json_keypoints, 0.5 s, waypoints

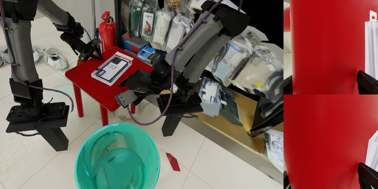R 47 -44 366, 52 57 -64, 46 43 77, 69. L 275 72 376, -28 -73 -62, -47 -45 76, 64. Camera -401 2 859, 64 -19 -75, -18 -98 9
{"right": {"points": [-15.6, -112.3, 442.6, 26.8, -63.6, 332.2, 68.0, -25.1, 400.4]}, "left": {"points": [308.7, 160.2, 450.3, 255.0, 53.1, 407.8, 294.6, 91.3, 344.4]}}

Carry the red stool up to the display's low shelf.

{"right": {"points": [-15.3, -120.3, 447.0, 22.9, -87.8, 325.0, 76.0, -34.9, 404.9]}, "left": {"points": [307.7, 162.8, 448.4, 245.5, 51.1, 415.6, 295.7, 101.4, 332.2]}}
